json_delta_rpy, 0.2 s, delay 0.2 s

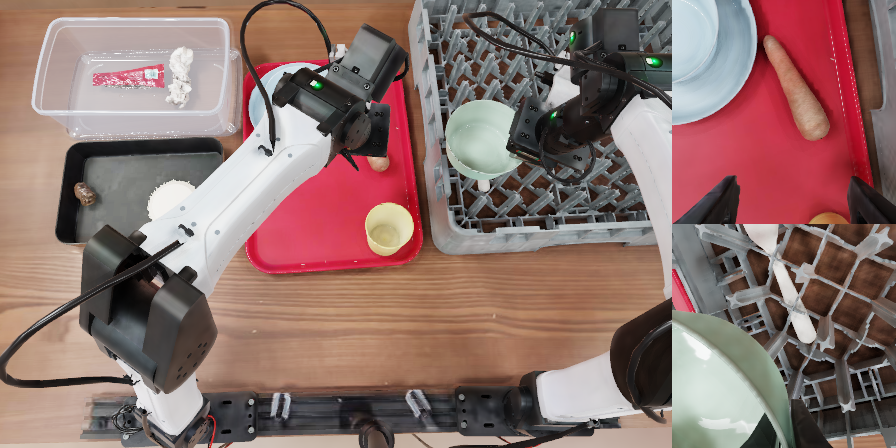R 361 -242 167, 20 14 -97, -34 -92 -20, 4. L 398 -8 164, 40 -17 -90, -15 -98 12, 53. Camera 63 31 783, 30 -1 -95, -2 -100 0

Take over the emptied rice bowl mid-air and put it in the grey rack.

{"right": {"position": {"x": 6.0, "y": -27.2, "z": -1.2}, "rotation": {"roll": 0.1, "pitch": 0.0, "yaw": -0.2}, "grip": 0.00}, "left": {"position": {"x": 10.4, "y": -14.5, "z": -20.5}, "rotation": {"roll": 1.7, "pitch": -0.9, "yaw": 5.1}, "grip": 0.60}}
